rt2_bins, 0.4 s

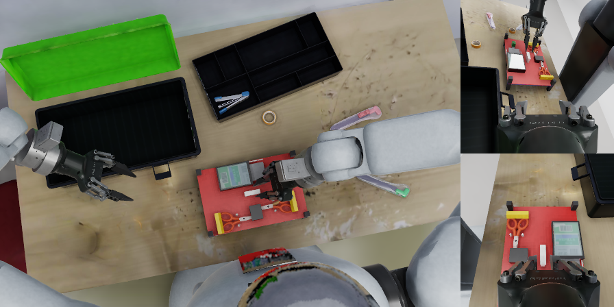R 247 -49 77, 0 50 -87, 100 -1 0, 22. L 304 227 173, -40 -68 -61, -91 22 35, 58. Camera 95 49 1343, 20 -4 -98, -21 -98 0

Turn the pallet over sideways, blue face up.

0 128 131 118 128 128 128 203 128 128 128 128 128 128 107
